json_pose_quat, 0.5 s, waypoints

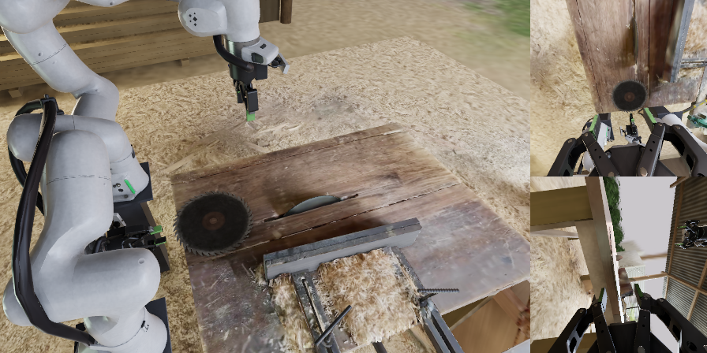R 92 16 11, 100 2 1, -1 0 100, 60. L 422 91 375, 0 0 -100, 1 -100 0, 88. Camera 228 -650 899, 22 66 -72, 95 -32 0
{"right": {"position": [0.092, 0.016, 0.011], "rotation": [0.497, 0.494, 0.502, 0.506], "gripper": 0.060}, "left": {"position": [0.422, 0.091, 0.375], "rotation": [0.000, 1.000, 0.007, 0.002], "gripper": 0.088}}

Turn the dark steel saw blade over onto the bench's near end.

{"right": {"position": [0.092, 0.015, 0.007], "rotation": [0.496, 0.499, 0.503, 0.503]}, "left": {"rotation": [0.001, 1.000, 0.007, 0.002], "gripper": 0.087}}
